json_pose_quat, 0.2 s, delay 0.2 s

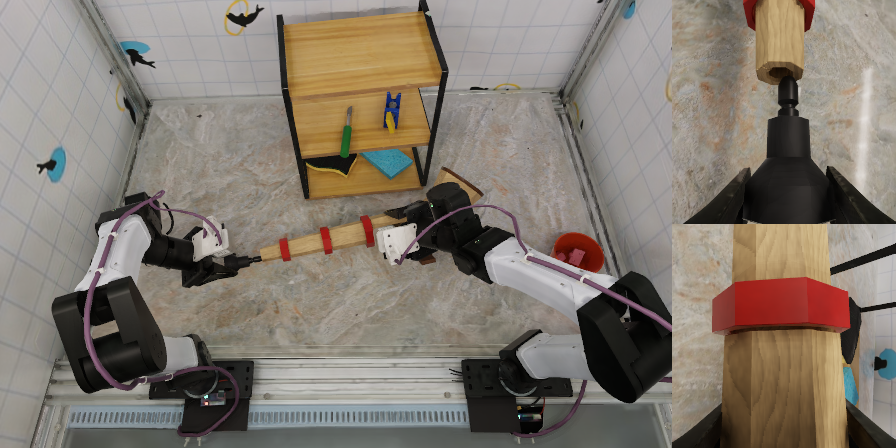R 281 -76 124, 50 61 -61, 68 15 72, 54. L 204 249 115, 13 -68 -73, -98 -21 2, 40. Camera -179 5 951, 49 3 -87, 0 -100 -4
{"right": {"position": [0.281, -0.076, 0.124], "rotation": [0.054, 0.481, 0.757, 0.439], "gripper": 0.054}, "left": {"position": [0.204, 0.249, 0.115], "rotation": [0.240, 0.725, -0.580, 0.282], "gripper": 0.040}}

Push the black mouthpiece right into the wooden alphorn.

{"right": {"position": [0.277, -0.074, 0.121], "rotation": [0.044, 0.477, 0.762, 0.435], "gripper": 0.041}, "left": {"position": [0.196, 0.257, 0.117], "rotation": [0.225, 0.741, -0.556, 0.303], "gripper": 0.034}}
